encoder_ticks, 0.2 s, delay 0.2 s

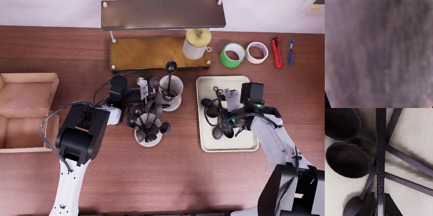R joints -8 104 63 -37 -6 -19, 359 -278 49, 22 7 -97, 21 -98 -3, 11. L joints -19 149 78 61 67 9, 449 -57 50, 8 -100 -6, -100 -8 0, 84. Camera 150 2 864, 29 -5 -96, -1 -100 5
1956,3231,2763,1632,1984,1831,11,1837,3743,2938,2742,2814,2151,84

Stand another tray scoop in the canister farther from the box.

1957,3171,2823,1558,1986,1831,0,1837,3743,2938,2742,2814,2151,70
